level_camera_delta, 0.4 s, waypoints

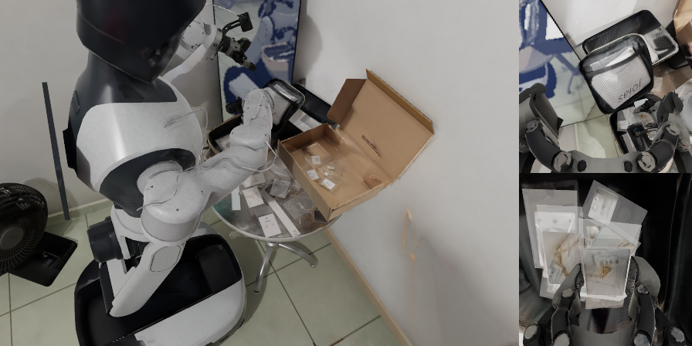R -52 984 930, -20 93 29, 81 -1 59, 55. L -29 712 1066, 80 58 16, 20 -1 -98, 120. Camera 1032, 0 80 60, 100 0 0

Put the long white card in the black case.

R498500500500500501510
